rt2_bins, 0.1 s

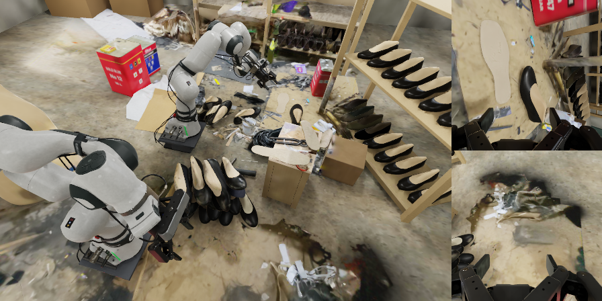R 350 -441 528, 50 -1 -86, 0 -100 2, 89. L 446 945 177, 77 -6 -64, 63 -12 77, 89. Camera 538 -682 1233, -18 65 -74, 96 27 0

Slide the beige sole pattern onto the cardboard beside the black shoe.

0 128 128 128 128 128 128 0 128 128 127 128 128 128 1
